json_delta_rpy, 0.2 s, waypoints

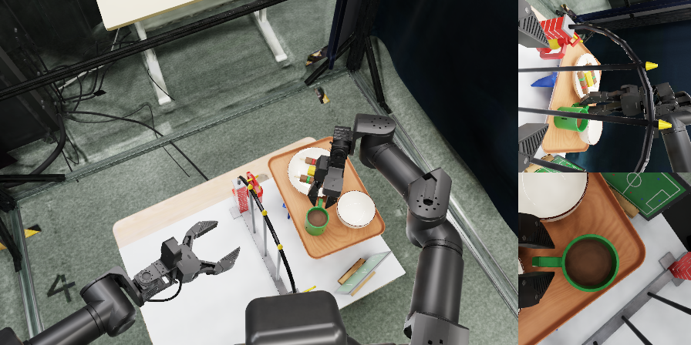R 476 -177 162, -26 10 -96, 33 94 1, 29. L 365 105 276, 52 -78 -35, -83 -56 0, 90. Camera 17 39 1359, 44 -3 -90, -11 -99 -2

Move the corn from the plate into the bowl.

{"right": {"position": {"x": 8.4, "y": -4.1, "z": 26.2}, "rotation": {"roll": 0.0, "pitch": -0.9, "yaw": -0.3}, "grip": 0.62}, "left": {"position": {"x": -0.2, "y": 0.1, "z": -0.2}, "rotation": {"roll": 0.1, "pitch": 0.0, "yaw": 0.0}}}
